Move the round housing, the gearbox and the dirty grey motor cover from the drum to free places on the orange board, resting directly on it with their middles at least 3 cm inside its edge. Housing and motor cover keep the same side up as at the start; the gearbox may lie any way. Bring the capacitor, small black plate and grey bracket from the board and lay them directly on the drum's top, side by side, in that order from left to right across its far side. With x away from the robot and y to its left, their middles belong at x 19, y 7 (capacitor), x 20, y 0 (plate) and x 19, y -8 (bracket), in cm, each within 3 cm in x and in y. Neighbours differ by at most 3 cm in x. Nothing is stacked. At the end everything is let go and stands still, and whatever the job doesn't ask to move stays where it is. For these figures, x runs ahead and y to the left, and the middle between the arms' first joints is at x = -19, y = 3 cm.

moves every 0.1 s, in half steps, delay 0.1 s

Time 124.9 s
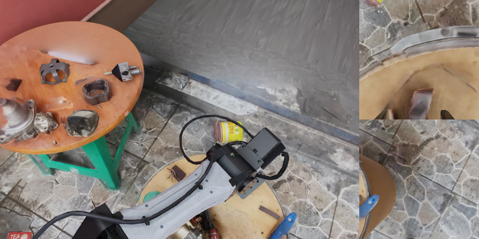C556 R589607297500589545600500501098 L533667322522588541565519426032

L453386463498452480500
L450402462496450482500
L449402464496448482500
L448400466496450482500
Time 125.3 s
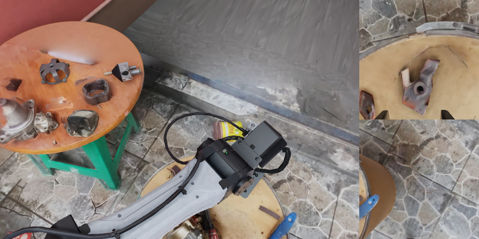C556 R589607297500589545600500501098 L528655317520588543580511441032

L448398468498450482500
L453408471499458485500
L460420474500466487500
L471438480503478492500
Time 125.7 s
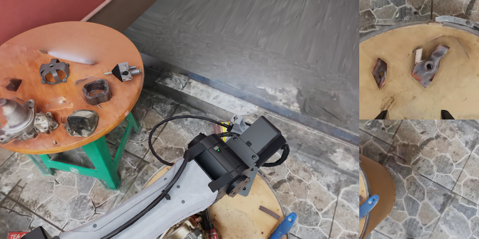C556 R589607297500589545600500501098 L522646314516589543591503460032

L479446487504486495500
L486450491506492496500
L490448492508494494500
L493446496510496495500
